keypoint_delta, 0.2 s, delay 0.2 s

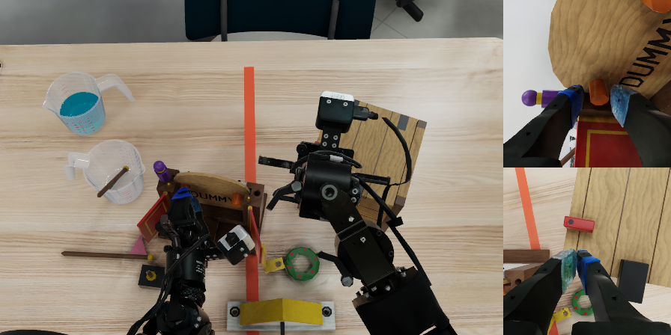R 101 681 331, 10 82 57, 98 0 -18, 0. L -97 763 311, -4 14 99, 26 96 -12, 24. Camera 865, 0 90 43, 100 0 0

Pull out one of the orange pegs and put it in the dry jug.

R500500500 L500500500495486502503514499
